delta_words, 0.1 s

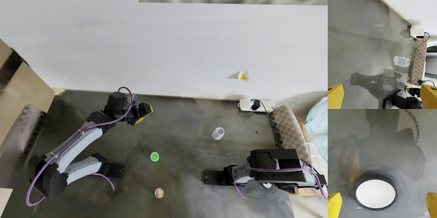R 542 902 73, 3 100 1, 94 -3 -33, 85. L -85 726 365, 74 59 34, 60 -80 8, 77. Camera 930, 0 88 48, 100 0 0

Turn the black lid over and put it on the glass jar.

R left 9 down 13 near 2 tipleft 1 open 1 L close 1
